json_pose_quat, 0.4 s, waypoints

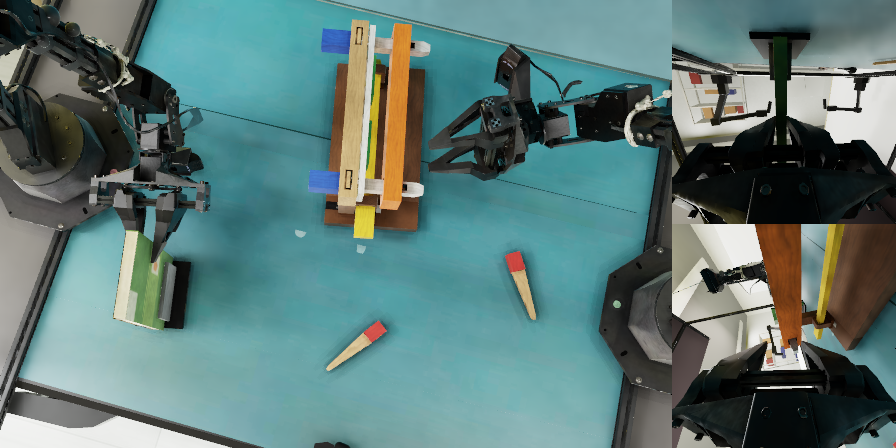R 113 -73 152, -45 89 -10, -9 -15 -98, 57. L -110 268 113, -95 -19 -26, 20 -98 0, 15. Camera -206 -21 979, 23 6 -97, 26 -97 0
{"right": {"position": [0.113, -0.073, 0.152], "rotation": [0.640, -0.732, -0.116, 0.203], "gripper": 0.057}, "left": {"position": [-0.110, 0.268, 0.113], "rotation": [0.060, 0.789, 0.082, -0.605], "gripper": 0.015}}

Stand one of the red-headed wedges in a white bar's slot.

{"right": {"position": [0.048, -0.106, 0.130], "rotation": [0.471, -0.791, -0.190, 0.341], "gripper": 0.058}, "left": {"gripper": 0.000}}
